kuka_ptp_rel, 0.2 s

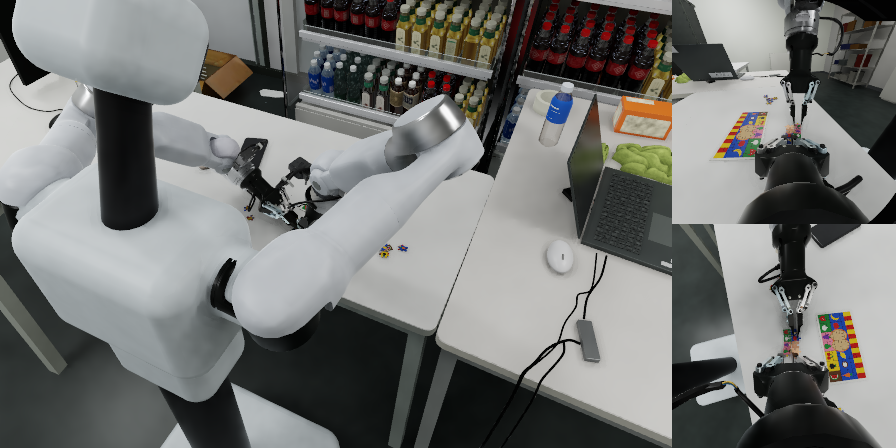R joints 42 72 -107 93 91 -34 -10, 453 14 14, 6 26 -96, 97 -23 0, 17. L joints -16 -53 95 -63 -68 -26 53, 486 57 9, -12 -86 -50, -99 15 0, 8. Camera -308 -466 978, 62 32 -71, 46 -89 0

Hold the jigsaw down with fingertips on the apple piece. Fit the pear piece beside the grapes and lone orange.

R: PTP_REL {A1 0.38, A2 0.56, A3 -0.78, A4 -0.08, A5 0.74, A6 0.80, A7 -0.01}
R: GRIP(14.8)
L: GRIP(8.4)
